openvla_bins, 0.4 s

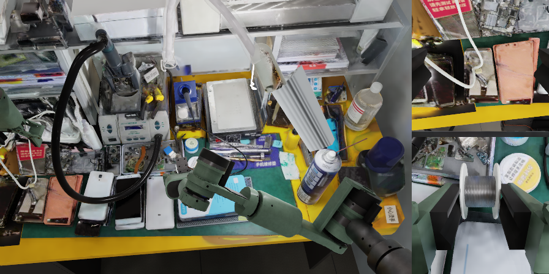R -63 101 975, -13 -4 99, 98 -18 12, 28. L -457 14 889, 0 51 86, 100 6 -4, 75. Camera 941, 0 -52 -85

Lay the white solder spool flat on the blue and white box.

129 121 114 128 128 128 75 128 128 128 128 128 128 255
